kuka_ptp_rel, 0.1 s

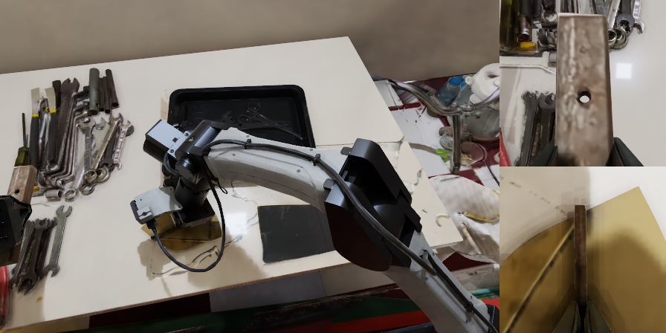R joints 49 144 123 -57 -22 -58, 305 123 17, -15 39 -91, 94 33 -1, 6. L joints 10 63 51 -39 6 7, 302 352 170, 63 0 -78, 0 -100 0, 30. Camera 48 28 614, 52 -10 -85, -18 -98 1

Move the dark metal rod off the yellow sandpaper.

R: PTP_REL {A1 -0.56, A2 -2.51, A3 -1.07, A4 -1.51, A5 0.08, A6 0.12}
R: GRIP(0.0)
L: GRIP(0.0)
